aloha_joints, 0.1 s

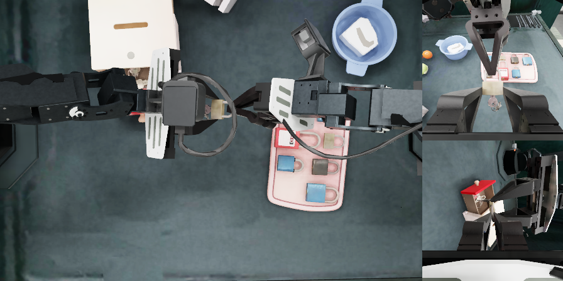R joints -7 -12 33 4 12 92, 32 -17 207, 6 83 -55, 15 54 83, 2. L joints 9 -10 30 -30 20 36, 31 18 196, -6 -80 -59, -100 7 0, 29. Camera -2 16 869, -2 0 -100, -1 -100 0
[0.152, -0.182, 0.530, -0.526, 0.351, 0.630, 0.53, -0.124, -0.202, 0.577, 0.075, 0.215, 1.607, 0.04]

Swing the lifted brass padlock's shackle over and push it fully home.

[0.153, -0.181, 0.532, -0.523, 0.344, 0.634, 0.00, -0.121, -0.184, 0.565, 0.056, 0.214, 1.625, 0.00]
